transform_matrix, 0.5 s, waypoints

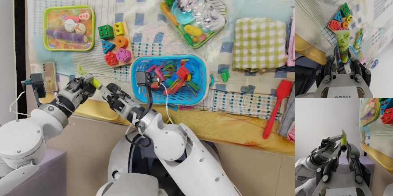R 430 105 246, 58 81 -2, -5 1 -100, 16. L 460 153 248, 56 -9 -82, 69 -49 53, 28. Camera 454 -177 701, -10 31 -95, -3 -95 -31
right matrix: 0.813 -0.052 0.580 0.430 -0.580 0.014 0.814 0.105 -0.050 -0.999 -0.018 0.246; gripper: 0.016
left matrix: 0.455 0.691 0.562 0.460 0.865 -0.492 -0.095 0.153 0.211 0.530 -0.822 0.248; gripper: 0.028

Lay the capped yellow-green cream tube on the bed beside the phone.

right matrix: 0.815 -0.056 0.576 0.427 -0.577 0.014 0.817 0.102 -0.054 -0.998 -0.021 0.246; gripper: 0.012
left matrix: 0.456 0.691 0.561 0.460 0.865 -0.492 -0.096 0.153 0.209 0.529 -0.822 0.248; gripper: 0.000
